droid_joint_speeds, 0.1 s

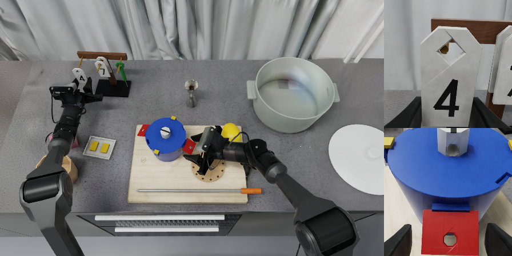R joints 22 101 -65 81 40 -106, 364 9 90, 31 81 -50, 93 -36 1, 62. L joints 15 123 -83 31 -34 -26, 610 387 117, 100 -4 -8, -4 -100 -1, 36. Camera 3 -2 870, 48 1 -87, 0 -100 -1

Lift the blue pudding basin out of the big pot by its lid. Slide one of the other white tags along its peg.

[0.00, 0.00, 0.00, 0.00, 0.00, 0.00, 0.38, -0.03, -0.01, 0.01, -0.05, 0.01, 0.04, 0.69]
